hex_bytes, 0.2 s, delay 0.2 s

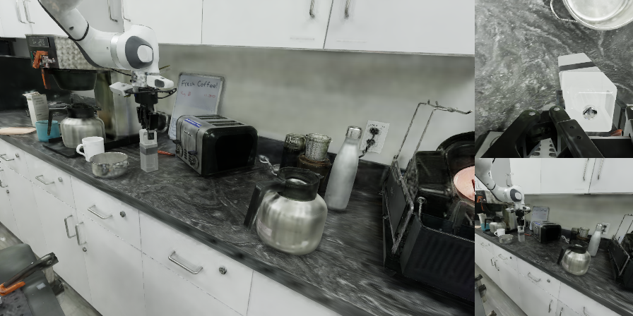R -303 243 821, 0 100 -1, -64 1 77, 47. Camera 379, 3 35 94, 100 -9 0

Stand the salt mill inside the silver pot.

82C831750800800800EC6
